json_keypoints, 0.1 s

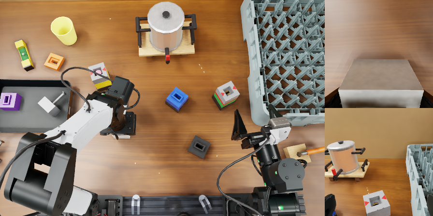R 243 -219 196, 99 17 -4, 16 -98 -8, 93. L 241 162 26, 0 0 -100, -2 -100 0, 62. Camera 33 24 898, 30 0 -95, -1 -100 -1
{"right": {"points": [124.8, -238.9, 200.3, 233.8, -163.4, 200.2, 252.2, -274.7, 191.0]}, "left": {"points": [240.7, 162.7, 146.1, 240.0, 121.1, 26.3, 241.3, 203.2, 25.9]}}

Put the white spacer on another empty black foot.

{"right": {"points": [124.8, -238.9, 200.2, 233.8, -163.4, 200.3, 252.2, -274.7, 191.0]}, "left": {"points": [240.7, 162.7, 146.1, 240.1, 131.0, 26.3, 241.2, 193.0, 25.9]}}
